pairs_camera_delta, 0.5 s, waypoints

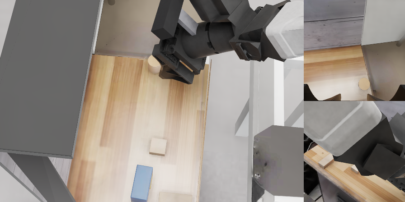R 31 -70 858, -72 11 68, 25 -88 40, 49. Camera 831, 0 -40 -92

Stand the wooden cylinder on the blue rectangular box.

position x=-7 y=-21 z=+2 rotation rx=+1.3 ry=-1.7 rz=+0.1 grip=+1
